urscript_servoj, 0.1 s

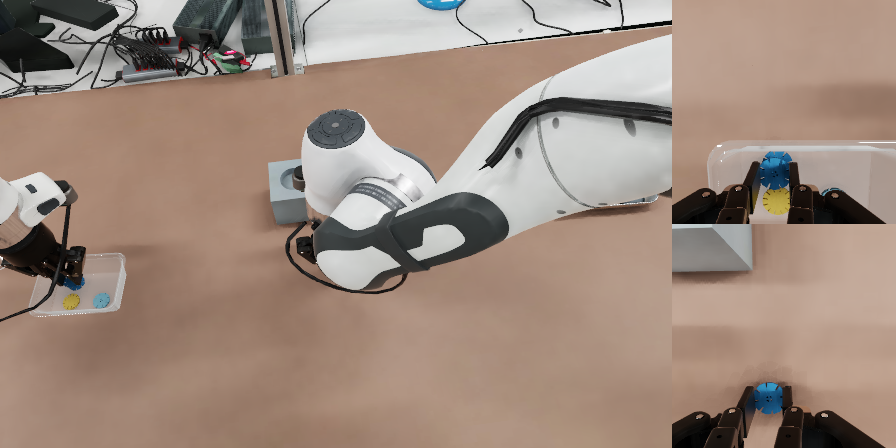R joints 39 38 7 -104 -5 144 48, 449 -55 24, -1 4 -100, 2 -100 -4, 28. L joints -1 19 -11 -137 10 156 -15, 484 426 29, 0 0 -100, -8 -100 0, 27. Camera 57 -42 799, 52 -2 -85, -11 -99 -4
servoj([0.6812, 0.6557, 0.1194, -1.8215, -0.0819, 2.5152, 0.8363]) # right
rq_move(174) # right
servoj([-0.0097, 0.3279, -0.1911, -2.3981, 0.1708, 2.7149, -0.2595]) # left
rq_move(175) # left

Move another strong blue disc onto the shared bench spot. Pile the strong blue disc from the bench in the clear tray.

servoj([0.6887, 0.6606, 0.1122, -1.8187, -0.0888, 2.5198, 0.8468]) # right
rq_move(172) # right
servoj([-0.0115, 0.3431, -0.1894, -2.3872, 0.1738, 2.7230, -0.2545]) # left
rq_move(229) # left
